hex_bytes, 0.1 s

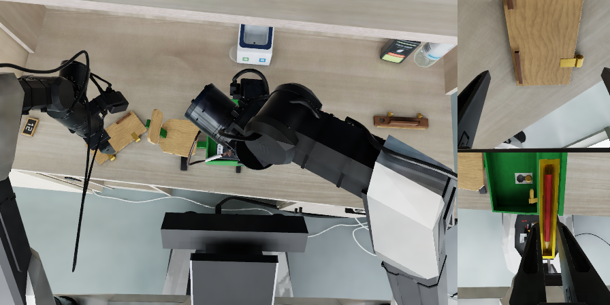R 32 571 152, -2 96 28, 100 4 -6, 13. L -318 770 227, 2 100 -2, 62 -3 -79, 97. Camera 830, 0 97 23, 100 0 0

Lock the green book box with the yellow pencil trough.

84478F8E181080A802FFF800800800800800800158
